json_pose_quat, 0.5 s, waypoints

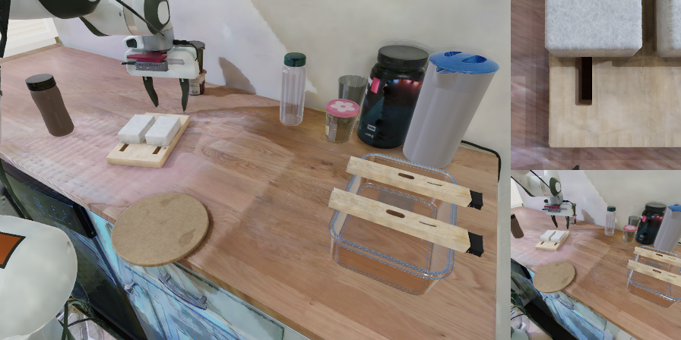R 630 311 46, 0 0 -100, -36 93 0, 79. Camera 1 -349 468, 68 40 -62, 49 -87 -1
{"arm": {"position": [0.630, 0.311, 0.046], "rotation": [0.002, 0.183, -0.983, -0.001], "gripper": 0.079}}

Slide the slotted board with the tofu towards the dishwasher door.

{"arm": {"position": [0.619, 0.306, 0.017], "rotation": [0.001, 0.183, -0.983, -0.002], "gripper": 0.080}}
